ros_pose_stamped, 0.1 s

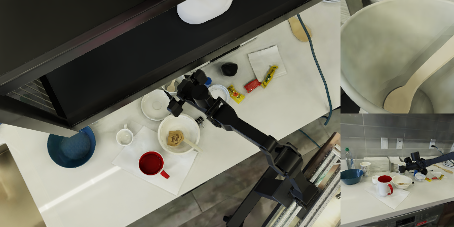R 630 -15 67, 88 0 -48, 0 -100 -1, 75. Camera 466 217 1358, 8 -11 -99, -78 -62 0
pose: {position: {x: 0.6303, y: -0.0150, z: 0.0669}, orientation: {x: -0.861, y: 0.003, z: -0.508, w: 0.002}}
gripper: {position: 0.0752}

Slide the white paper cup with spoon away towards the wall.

pose: {position: {x: 0.6307, y: -0.0145, z: 0.0649}, orientation: {x: -0.861, y: 0.003, z: -0.508, w: 0.003}}
gripper: {position: 0.0737}
